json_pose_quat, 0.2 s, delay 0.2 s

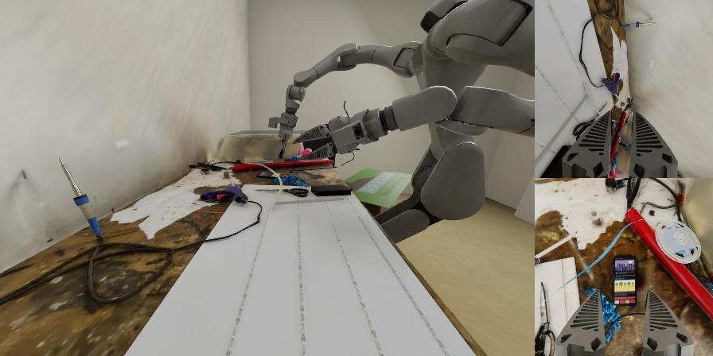R 578 -161 106, 24 2 -97, 9 -100 1, 100. L 349 241 225, 90 -25 -37, 38 0 93, 46. Camera 176 886 327, 39 -88 -28, -91 -41 -1
{"right": {"position": [0.578, -0.161, 0.106], "rotation": [0.003, -0.991, -0.043, -0.123], "gripper": 0.100}, "left": {"position": [0.349, 0.241, 0.225], "rotation": [0.464, 0.631, 0.535, 0.318], "gripper": 0.046}}

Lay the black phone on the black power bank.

{"right": {"position": [0.590, -0.165, 0.106], "rotation": [0.005, -0.992, -0.037, -0.121], "gripper": 0.101}, "left": {"gripper": 0.045}}
